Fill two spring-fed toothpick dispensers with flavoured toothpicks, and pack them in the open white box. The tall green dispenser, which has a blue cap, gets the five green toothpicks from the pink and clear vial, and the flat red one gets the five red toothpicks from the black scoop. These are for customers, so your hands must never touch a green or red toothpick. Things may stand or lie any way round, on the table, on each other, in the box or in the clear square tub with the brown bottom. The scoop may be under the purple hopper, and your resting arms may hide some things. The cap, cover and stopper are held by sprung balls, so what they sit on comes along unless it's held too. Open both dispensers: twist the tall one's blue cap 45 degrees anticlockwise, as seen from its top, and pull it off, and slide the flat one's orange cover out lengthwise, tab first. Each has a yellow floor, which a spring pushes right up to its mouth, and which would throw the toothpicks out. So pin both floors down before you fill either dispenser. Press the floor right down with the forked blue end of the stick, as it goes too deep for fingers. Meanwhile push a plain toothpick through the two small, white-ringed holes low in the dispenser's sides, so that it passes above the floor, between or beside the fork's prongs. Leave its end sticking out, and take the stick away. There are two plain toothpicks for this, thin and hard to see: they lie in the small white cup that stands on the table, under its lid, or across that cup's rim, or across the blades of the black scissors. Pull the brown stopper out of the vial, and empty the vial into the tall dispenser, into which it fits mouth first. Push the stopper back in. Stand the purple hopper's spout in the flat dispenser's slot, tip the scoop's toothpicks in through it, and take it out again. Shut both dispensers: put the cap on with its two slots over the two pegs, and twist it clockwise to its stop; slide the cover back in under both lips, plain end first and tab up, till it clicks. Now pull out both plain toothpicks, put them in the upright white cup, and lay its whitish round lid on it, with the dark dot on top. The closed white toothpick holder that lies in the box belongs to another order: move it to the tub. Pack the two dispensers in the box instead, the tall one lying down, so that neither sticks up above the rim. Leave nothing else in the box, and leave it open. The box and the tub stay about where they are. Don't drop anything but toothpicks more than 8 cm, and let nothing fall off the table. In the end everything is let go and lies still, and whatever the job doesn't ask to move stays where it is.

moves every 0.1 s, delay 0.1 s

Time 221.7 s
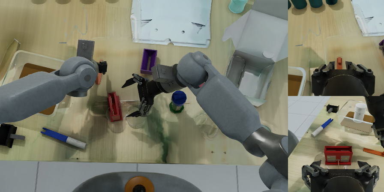C571 R479799343429569488482499598101e585734278 L463800381509586550599500484030e390697294

R490513496 L498514507
R492511496 L498511506
R493510497 L498510505
R494509497 L499509504
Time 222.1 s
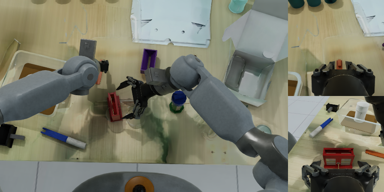C571 R476803342429569488482499598101e582735279 L463804384508586550599500484030e393700295

R495508497 L499507503
R496507498 L499506503
R496507497 L498507503
R496507498 L499507503
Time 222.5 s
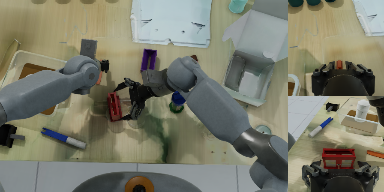C571 R474805342429570488482500598101e581736279 L463806385508586550599500484030e395701296

R496507497 L499506503
R498505498500500500460 L499504502500501501470
R499504498500500500460 L498502500500501501470
R500503498499500500460 L498501499500500500480
